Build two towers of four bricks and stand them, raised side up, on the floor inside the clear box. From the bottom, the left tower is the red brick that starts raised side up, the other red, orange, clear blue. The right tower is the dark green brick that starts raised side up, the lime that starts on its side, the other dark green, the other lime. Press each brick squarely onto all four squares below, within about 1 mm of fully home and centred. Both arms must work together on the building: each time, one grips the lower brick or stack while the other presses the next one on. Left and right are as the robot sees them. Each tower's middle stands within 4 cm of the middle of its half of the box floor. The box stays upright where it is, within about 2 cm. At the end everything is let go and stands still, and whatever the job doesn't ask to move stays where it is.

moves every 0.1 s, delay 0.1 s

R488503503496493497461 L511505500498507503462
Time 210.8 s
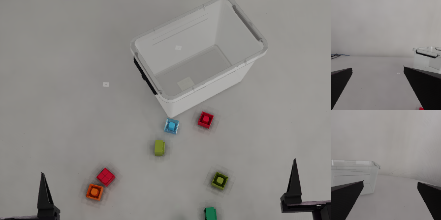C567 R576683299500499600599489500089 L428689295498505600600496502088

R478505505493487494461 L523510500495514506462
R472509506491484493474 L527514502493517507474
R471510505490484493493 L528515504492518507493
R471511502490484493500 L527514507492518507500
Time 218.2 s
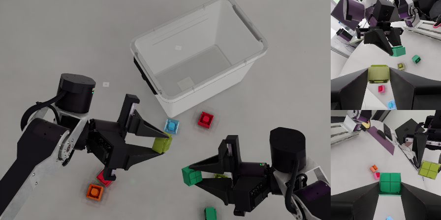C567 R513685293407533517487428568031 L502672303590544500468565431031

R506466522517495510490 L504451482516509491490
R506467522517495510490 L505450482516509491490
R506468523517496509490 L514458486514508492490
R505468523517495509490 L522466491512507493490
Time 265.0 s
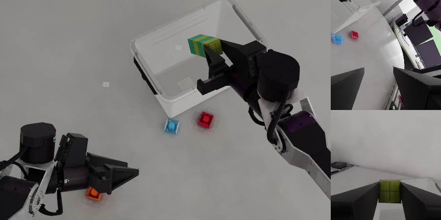C567 R524660352455529584589511543031 L484690297586547521551429451050

R507500531492509498490 L483518500505499510500
R506502532492508498490 L483518499505499510500
R508504536489510497490 L479522500508499513500
R507501531492509498490 L483518499506499510500
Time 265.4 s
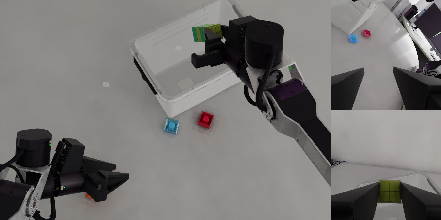C567 R526662363467543584594512531031 L478697297577558526561444444050

R506503532492509498490 L483519499506499510500
R508507536489511497490 L480522499508499513500
R506505531492508498490 L483518499506498510500
R506512530493507498490 L483519499507499510500
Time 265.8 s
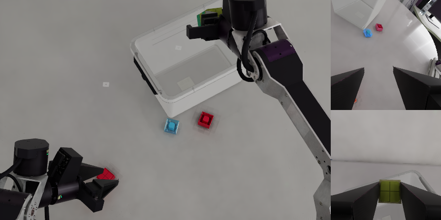C567 R527664374479556580598511518031 L471705296567567532569460440050

R507519531492508498490 L480523501510500513500
R506515525495506499490 L485519499506499510500
R504510515499503500490 L487519499505499509500
R504502505 L486520501507500510500
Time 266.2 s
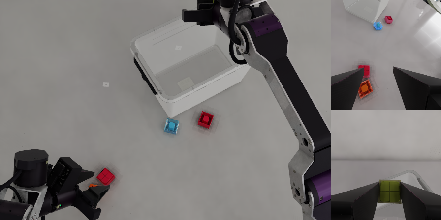C567 R528670383486563576599509511031 L465712297556573539574477436050

R505496502 L486521500506499510500
R505496502 L491519499504499507500
R505495502 L496515500503500505500
R505495502 L498514500502500503500
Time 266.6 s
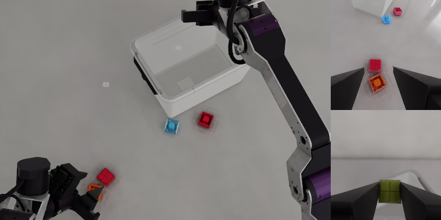C567 R528670383486563576599509511031 L461718297547575545576491436050

R505496501 L498513500501500503500
R505496501 L497512499
R505496501 L498510499500500502500
R505495502 L498510500501500502500
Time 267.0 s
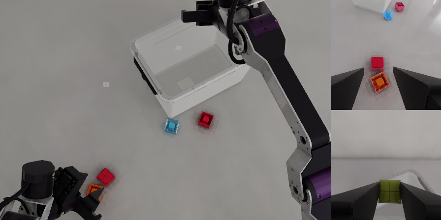C567 R528670383486563576599509511031 L460722298545576548576496435050

R505495501 L498510500501500502500
R505496501 L498508499
R505496501 L498505499
R505495501 L499503500
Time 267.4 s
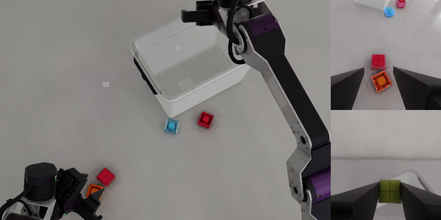C567 R528671383486563576599509511031 L460725298543576548576498435050

R505495501 L499502500
R505495501 L498502500
R505495501 L498501499
R505495501 L499501500
R505495501
R504496501
